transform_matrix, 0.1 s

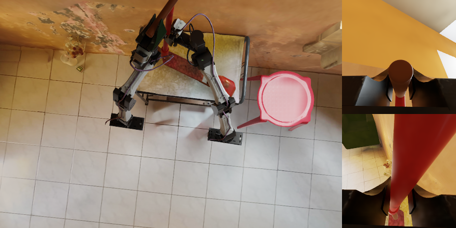R 444 129 414, 34 94 -3, 94 -34 -1, 30. L 372 128 692, 9 -8 99, -42 -91 -3, 25. Camera -4 5 1546, 6 3 -100, 15 -99 -2
right matrix: 0.016 0.941 0.339 0.444 0.023 -0.339 0.941 0.129 1.000 -0.007 -0.027 0.414; gripper: 0.030
left matrix: -0.901 -0.423 0.091 0.372 0.417 -0.905 -0.080 0.128 0.116 -0.034 0.993 0.692; gripper: 0.025

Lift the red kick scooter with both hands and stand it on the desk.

right matrix: 0.103 0.924 0.369 0.450 -0.006 -0.370 0.929 0.134 0.995 -0.098 -0.032 0.406; gripper: 0.000
left matrix: -0.896 -0.432 0.105 0.373 0.420 -0.900 -0.118 0.131 0.146 -0.061 0.987 0.684; gripper: 0.000
